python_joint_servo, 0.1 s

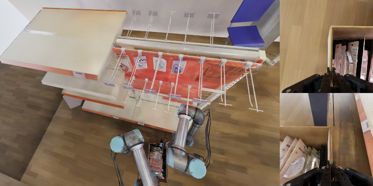R joints 84 10 114 -27 58 -106, 93 -32 117, -6 55 -84, 99 14 2, 6. L joints -54 -6 104 -185 -92 -63, -297 -75 111, 2 4 -100, 99 16 2, 6. Camera 71 1 1763, 36 21 -91, 25 -96 -12
right.servo_j([1.462, 0.181, 1.997, -0.464, 1.004, -1.859])
right.gripper.move(0.006)
left.servo_j([-0.937, -0.106, 1.806, -3.234, -1.601, -1.100])
left.gripper.move(0.006)

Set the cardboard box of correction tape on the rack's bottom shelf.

right.servo_j([1.348, 0.170, 2.055, -0.462, 1.018, -1.939])
right.gripper.move(0.000)
left.servo_j([-0.942, -0.153, 1.864, -3.244, -1.599, -1.053])
left.gripper.move(0.000)
